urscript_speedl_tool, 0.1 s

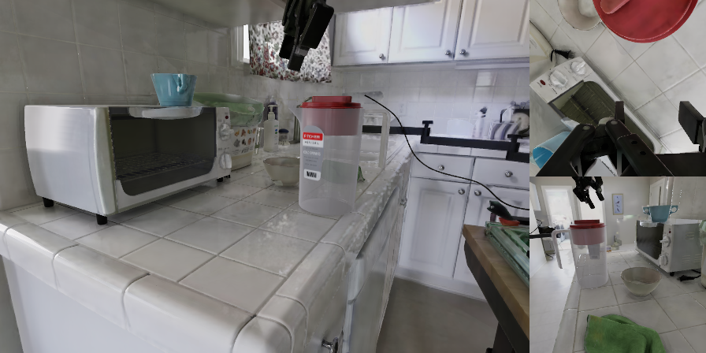R 41 -71 538, -27 89 38, 21 44 -88, 55. Camera 215, 0 24 97, 100 -1 0

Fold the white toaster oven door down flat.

speedl(in_tool([-0.126, 0.034, 0.033, 0.44, -0.15, -0.21]), a=5)
rq_move(113)
